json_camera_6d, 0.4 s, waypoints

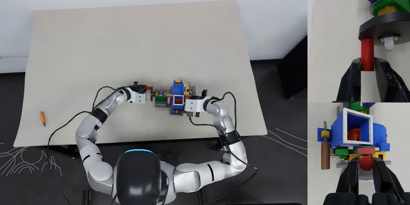R 155 -11 955, -48 -20 85, 6 -98 -20, 15. L -42 -67 1051, 67 -29 68, -4 91 42, 16. Camera 1051, -1 -34 -94
{"right": {"position": [0.155, -0.011, 0.955], "rotation": [-0.875, 0.046, -0.483, 0.057, -0.979, -0.197], "gripper": 0.015}, "left": {"position": [-0.042, -0.067, 1.051], "rotation": [0.741, 0.309, -0.597, -0.039, 0.906, 0.421], "gripper": 0.016}}

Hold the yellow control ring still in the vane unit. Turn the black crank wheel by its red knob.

{"right": {"position": [0.157, -0.012, 0.956], "rotation": [-0.876, 0.026, -0.482, 0.073, -0.980, -0.185], "gripper": 0.000}, "left": {"position": [-0.043, -0.051, 1.077], "rotation": [0.738, 0.320, -0.595, -0.045, 0.902, 0.430], "gripper": 0.007}}
